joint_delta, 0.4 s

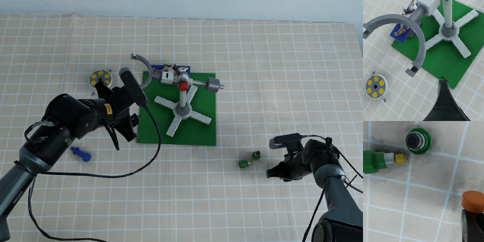R joints -11 93 -47 8 47 -29, 261 -336 30, 4 8 -100, 23 -97 -7, 3. L joints -33 90 -88 0 59 27, 351 77 252, 46 -30 -83, -80 -55 -25, 45. Camera 32 -47 927, 40 1 -92, 3 -100 0

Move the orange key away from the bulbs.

R502520511504475483497 L427381727628514556501
